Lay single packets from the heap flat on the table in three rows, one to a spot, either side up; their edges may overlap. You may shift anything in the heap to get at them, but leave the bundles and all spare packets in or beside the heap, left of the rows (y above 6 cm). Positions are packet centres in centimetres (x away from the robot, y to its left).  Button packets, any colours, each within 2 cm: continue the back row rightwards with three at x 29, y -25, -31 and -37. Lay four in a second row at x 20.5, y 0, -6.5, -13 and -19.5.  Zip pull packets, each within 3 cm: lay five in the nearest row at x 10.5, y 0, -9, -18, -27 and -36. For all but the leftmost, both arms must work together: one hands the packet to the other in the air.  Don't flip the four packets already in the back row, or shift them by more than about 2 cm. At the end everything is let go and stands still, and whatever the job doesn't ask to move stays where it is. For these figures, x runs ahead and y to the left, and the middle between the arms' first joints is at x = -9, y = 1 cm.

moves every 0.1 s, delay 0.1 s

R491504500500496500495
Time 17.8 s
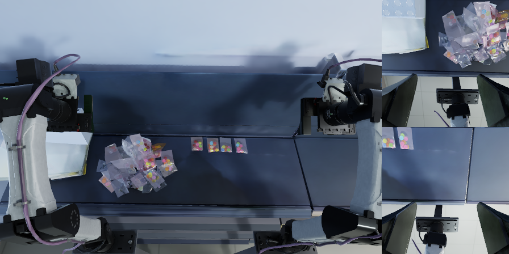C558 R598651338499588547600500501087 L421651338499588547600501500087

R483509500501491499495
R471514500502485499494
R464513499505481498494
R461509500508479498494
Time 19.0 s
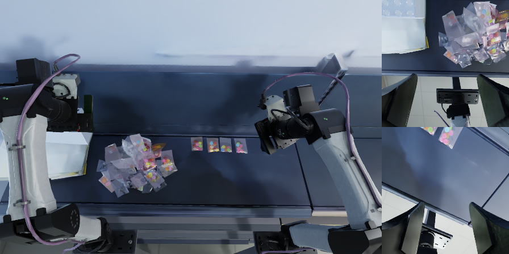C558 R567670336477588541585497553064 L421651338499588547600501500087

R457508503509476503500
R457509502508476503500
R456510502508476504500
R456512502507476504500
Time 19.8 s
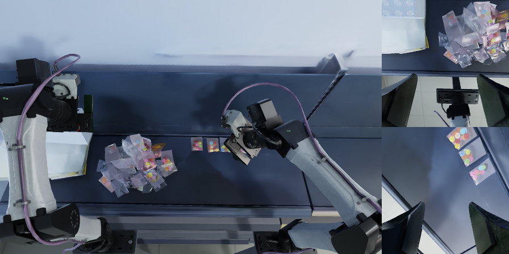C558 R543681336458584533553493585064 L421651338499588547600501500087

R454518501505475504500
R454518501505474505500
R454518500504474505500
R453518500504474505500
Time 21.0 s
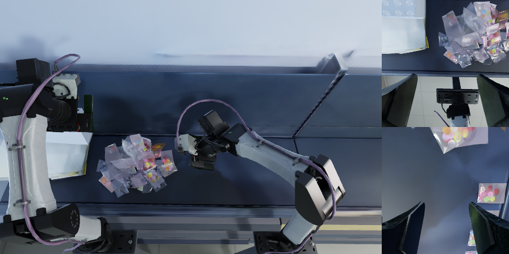C558 R507703336441581500487490599064 L421651338499588547600501500087

R451510497503473508500
R464505497502480507500
R468505495501481506500
R471504494501482506500
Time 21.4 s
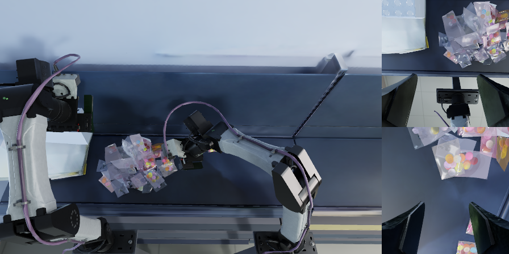C558 R497707336439578490469487594064 L421651338499588547600501500087

R470505494500482505500
R478506490498486503500
R483506489497487502500
R486505489497489502500
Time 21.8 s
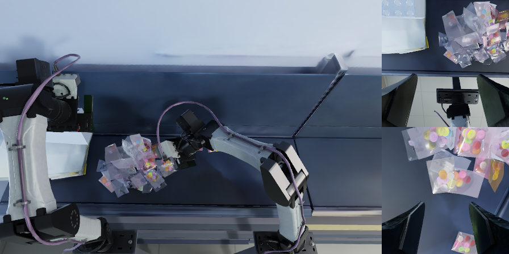C558 R490709338437576485458483589064 L421651338499588547600501500087

R486505489497489501500
R487506488496490501500
R488505488496490501500
R489505488496491501500
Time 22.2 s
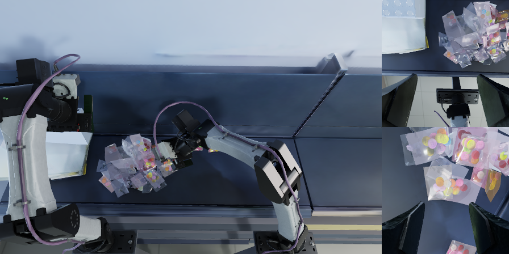C558 R486710338437575482453481586064 L421651338499588547600501500087

R489505488496491500500
R490505488496492500500
R493504487496493500500
R496503487495494500500
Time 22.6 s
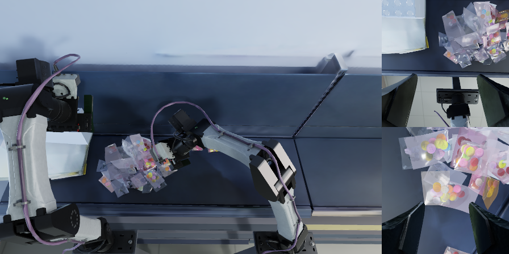C558 R484711338437575480449480584064 L421651338499588547600501500087

R498502488495495500500
R497502488495496500500
R497502489495496500500
R498502491496497500500
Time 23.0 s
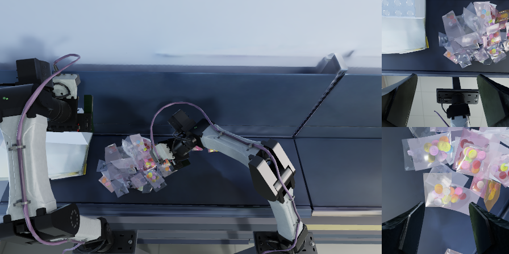C558 R484711337437575477448481583064 L421651338499588547600501500087

R499502493497498499500
R500501496
hold
hold
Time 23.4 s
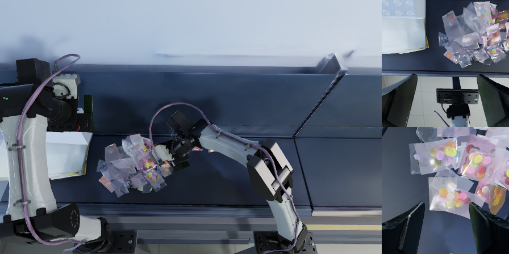C558 R483711335438574474446484583064 L421651338499588547600501500087

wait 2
R499508500501500501500
R499514499
R499517499
R500520498
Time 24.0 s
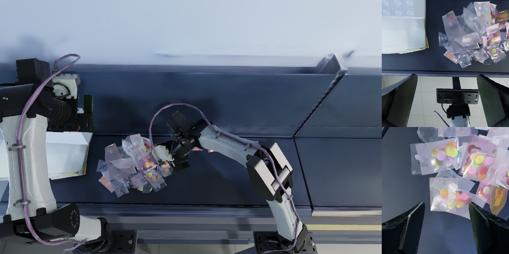C558 R484713334439575473446485583064 L421651338499588547600501500087

R498518500
R498517501
R498513501
R499510501
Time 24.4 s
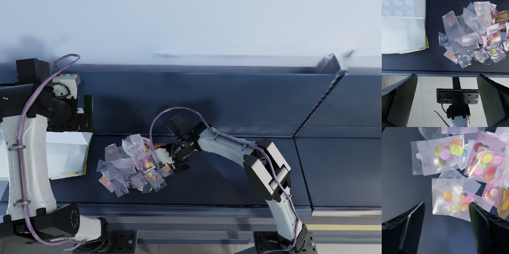C558 R484717334439575473445485582064 L421651338499588547600501500087

R499508501
R499507501
R499507500
R500505500
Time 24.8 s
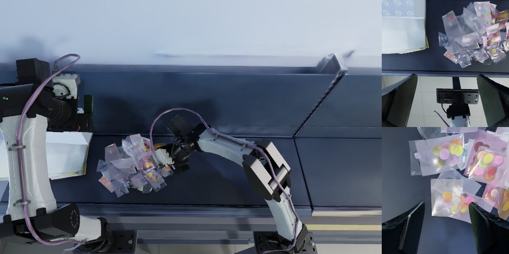C558 R483718334439574473445484582064 L421651338499588547600501500087

R499503501
R499504501
R500507501
R501510500
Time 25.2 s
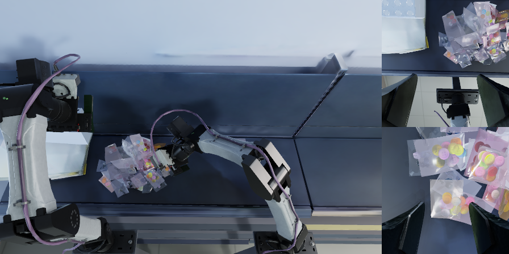C558 R483719334438574474446483582064 L421651338499588547600501500087

R501509500
R501505500
hold
hold
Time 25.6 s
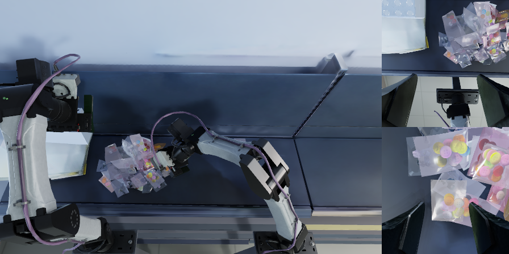C558 R483721334438574474445483582064 L421651338499588547600501500087

hold
R501500500499500500495
R501500499499500500495
R501500499499500500494
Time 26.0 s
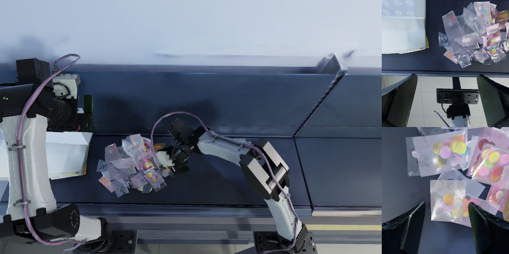C558 R483721334438574474445483582059 L421651338499588547600501500087

R501500500499500500494
R501500500500500500494
R501500500500500500494
R501500500500500500494
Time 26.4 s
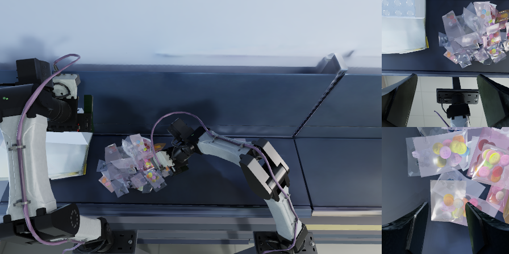C558 R483721334438574474445483582052 L421651338499588547600501500087

R501499500500500500494
R501499500500500500494
R501499500500500500494
R501499500500500500494
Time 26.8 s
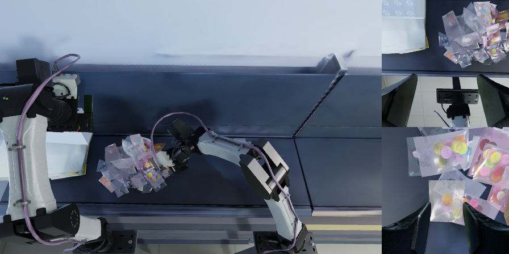C558 R483722334438574474445484582045 L421651338499588547600501500087

R500499500500500500495
R500499501500500500495
R500499501500500500507
hold
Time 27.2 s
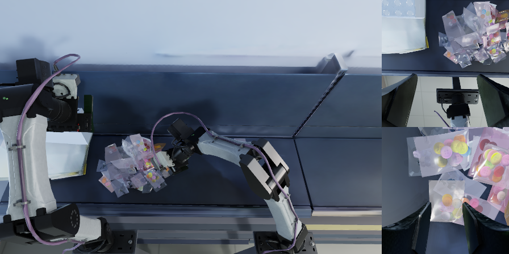C558 R483722334438574474445484582045 L421651338499588547600501500087

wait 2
R500489500
R500479500
R500465501
R500451503501502501500
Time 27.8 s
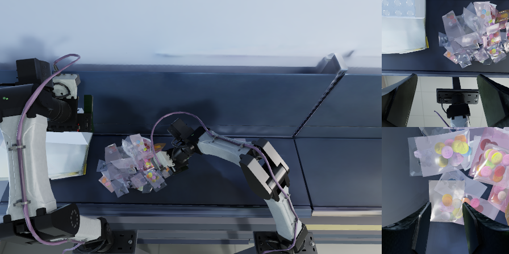C558 R483720334439574473445485582045 L421651338499588547600501500087

R509447506501508502500
R520446507500514502500
R530455510500521502500
R538469514499526501500
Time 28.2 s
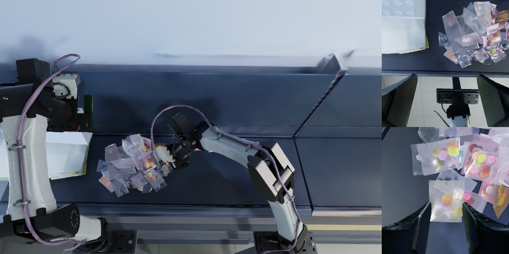C558 R487709334436573476451485586045 L421651338499588547600501500087

R540483517499530500500
R536488522501531501500
R532486526503531502500
R531482529505532503500
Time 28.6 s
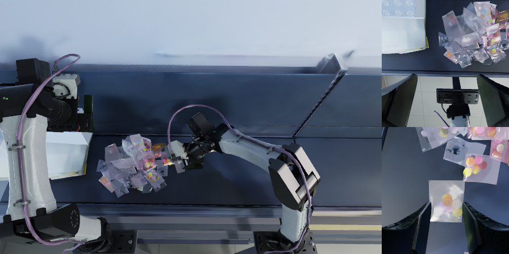C558 R501711335435575488475494597045 L421651338499588547600501500087

R531480531506532504500
R532481530506532504500
R532482530506532504500
R533482530506532504500
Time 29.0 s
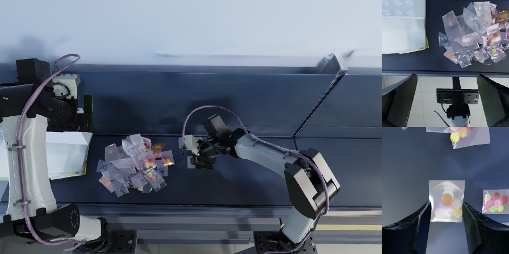C558 R513711339435576505502495600045 L421651338499588547600501500087

R534482530506533505500 L504506501500499500495
R535482530506533505500 L509512502500498501495
R535482530507533505500 L514519504500496501494
R535482531507533504500 L516517505503495502494
